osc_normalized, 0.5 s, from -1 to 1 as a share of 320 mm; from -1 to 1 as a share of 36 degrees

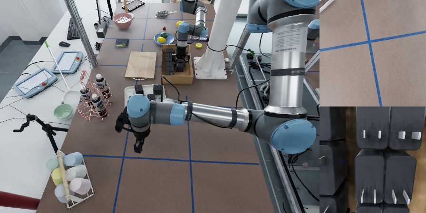R 248 33 50, 0 25 -97, -100 -1 0, 73. L 468 794 254, 4 -3 -100, -20 -98 2, 87. Camera 373 1117 1008, 2 -57 -82, -100 -4 0

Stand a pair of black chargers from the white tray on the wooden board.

[0.048, -0.177, 0.348, -0.065, -0.014, 0.337, -0.69, 0.107, -0.409, -0.118, 0.020, 0.025, 0.200, -1.00]
